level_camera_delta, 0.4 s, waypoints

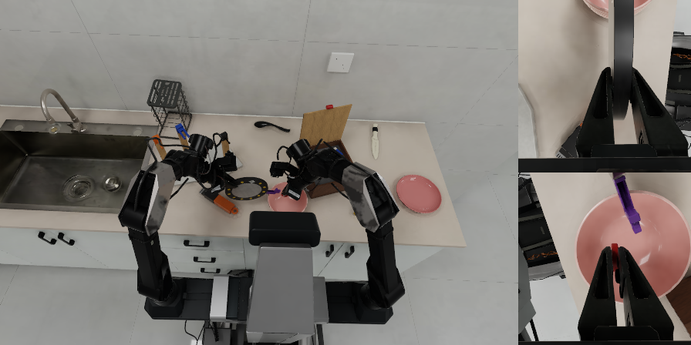R 104 890 480, -42 90 6, 30 8 95, 4. L -73 851 487, 69 72 8, 10 0 -99, 11. Camera 1051, 1 85 53, 100 -2 0

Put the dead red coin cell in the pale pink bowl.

R520522509498556489496 L500500500500500500489
